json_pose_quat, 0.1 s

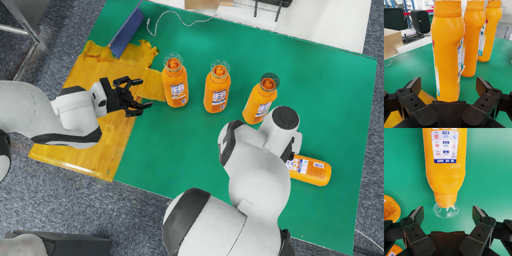R 506 -429 121, 0 0 -100, -100 5 0, 76. L 613 2 166, 57 -75 -33, -80 -61 -1, 85. Camera 169 -266 1223, 32 7 -95, 23 -97 0
{"right": {"position": [0.506, -0.429, 0.121], "rotation": [0.002, 0.690, -0.724, 0.000], "gripper": 0.076}, "left": {"position": [0.613, 0.002, 0.166], "rotation": [0.254, 0.729, -0.365, 0.521], "gripper": 0.085}}

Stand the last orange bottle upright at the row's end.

{"right": {"position": [0.511, -0.431, 0.116], "rotation": [0.003, 0.691, -0.723, 0.002]}, "left": {"position": [0.615, 0.002, 0.163], "rotation": [0.253, 0.730, -0.364, 0.520]}}
